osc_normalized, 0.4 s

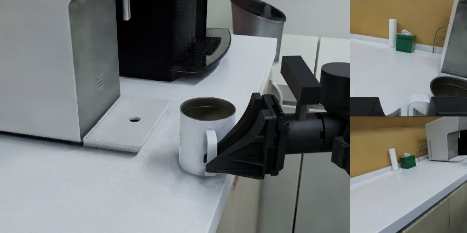R 468 -257 43, 93 36 0, 36 -93 9, 19. Camera 342 378 435, 25 -86 -44, -96 -28 0

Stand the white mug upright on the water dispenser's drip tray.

[-0.001, -0.005, -0.001, 0.000, 0.002, -0.005, 1.00]
